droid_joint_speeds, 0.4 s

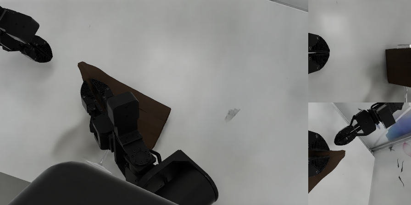R joints 10 -11 53 -109 -17 26 -13, 269 194 177, 56 68 -47, 64 -72 -28, 9. L joints -32 65 -67 -73 4 -15 -52, 326 355 74, -6 -42 -91, -99 14 0, 0. Camera 144 4 966, 17 6 -98, 31 -95 0

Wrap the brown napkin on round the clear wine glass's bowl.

[-0.16, 0.02, 0.14, 0.25, -0.12, -0.18, -0.10, 1.00, 0.00, 0.00, 0.00, 0.00, 0.00, 0.00, 0.00, 1.00]
